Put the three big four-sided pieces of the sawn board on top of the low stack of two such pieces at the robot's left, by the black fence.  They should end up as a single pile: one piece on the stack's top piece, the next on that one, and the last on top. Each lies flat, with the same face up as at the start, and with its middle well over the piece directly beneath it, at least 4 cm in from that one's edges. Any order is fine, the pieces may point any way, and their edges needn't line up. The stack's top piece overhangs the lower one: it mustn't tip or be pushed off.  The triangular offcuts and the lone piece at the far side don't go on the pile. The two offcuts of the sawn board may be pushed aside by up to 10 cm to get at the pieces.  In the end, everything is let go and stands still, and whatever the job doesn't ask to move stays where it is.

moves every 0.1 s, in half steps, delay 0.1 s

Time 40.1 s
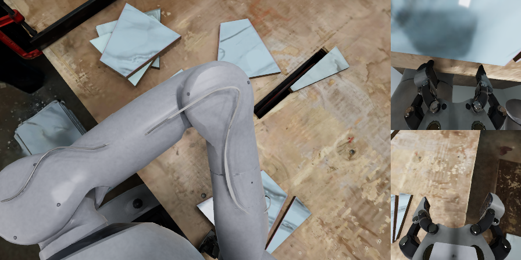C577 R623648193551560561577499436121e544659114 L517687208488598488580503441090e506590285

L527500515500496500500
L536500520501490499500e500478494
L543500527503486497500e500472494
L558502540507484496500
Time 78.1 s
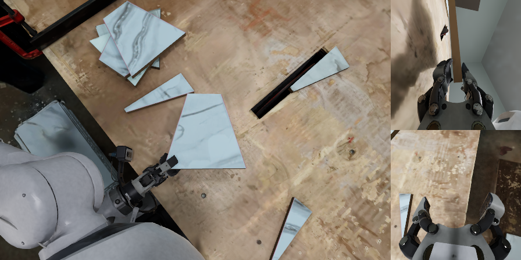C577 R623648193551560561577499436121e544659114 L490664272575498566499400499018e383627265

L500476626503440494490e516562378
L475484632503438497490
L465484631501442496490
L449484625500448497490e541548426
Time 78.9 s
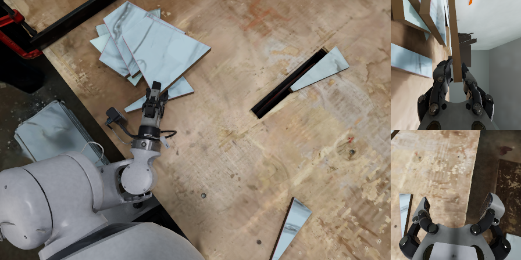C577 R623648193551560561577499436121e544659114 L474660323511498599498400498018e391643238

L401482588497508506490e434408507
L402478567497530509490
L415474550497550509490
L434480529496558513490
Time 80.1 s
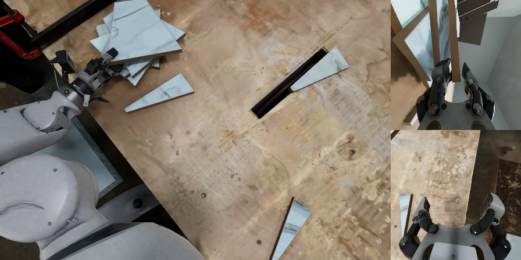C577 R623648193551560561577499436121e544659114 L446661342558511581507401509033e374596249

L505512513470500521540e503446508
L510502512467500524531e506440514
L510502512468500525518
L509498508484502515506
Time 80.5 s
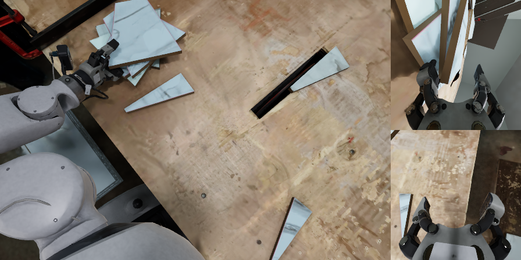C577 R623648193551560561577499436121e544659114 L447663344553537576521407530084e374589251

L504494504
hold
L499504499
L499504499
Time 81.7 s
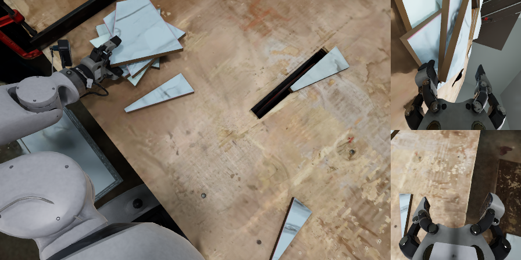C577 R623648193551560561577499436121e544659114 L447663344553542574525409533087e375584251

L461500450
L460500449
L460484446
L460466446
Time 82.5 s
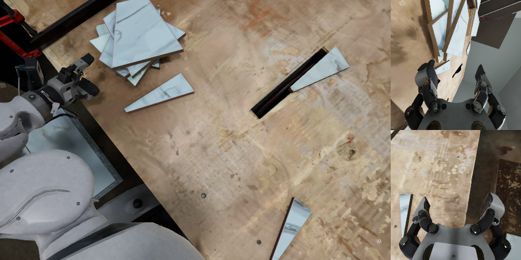C577 R623648193551560561577499436121e544659114 L434653326553542574525409534087e382568231

hold
hold
hold
hold
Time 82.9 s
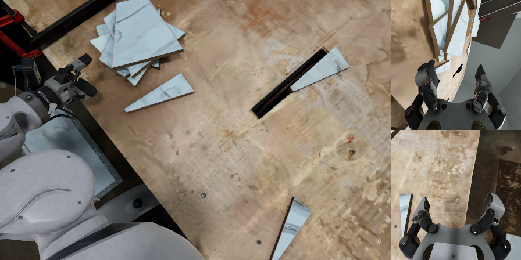C577 R623648193551560561577499436121e544659114 L434653326552542574525409534087e383566230

hold
hold
hold
hold
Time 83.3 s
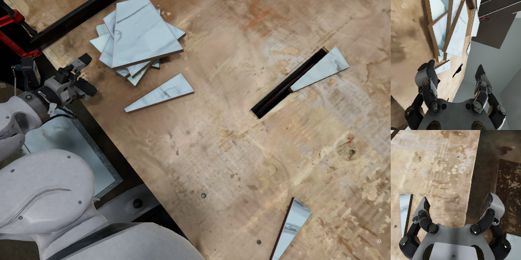C577 R623648193551560561577499436121e544659114 L434652326553542574525409534087e384566230

hold
hold
hold
hold
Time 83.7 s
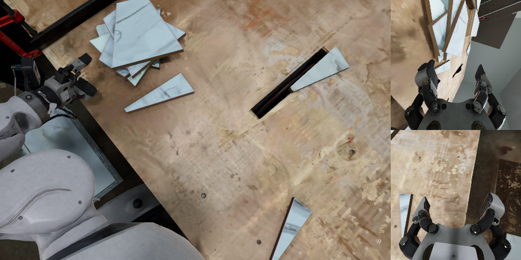C577 R623648193551560561577499436121e544659114 L434652326553542574525409534087e384566230

hold
hold
hold
hold
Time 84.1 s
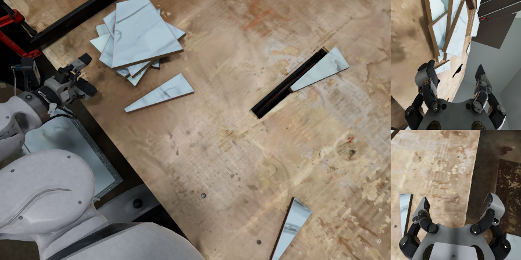C577 R623648193551560561577499436121e544659114 L434652326553542574525409534087e384566230

done
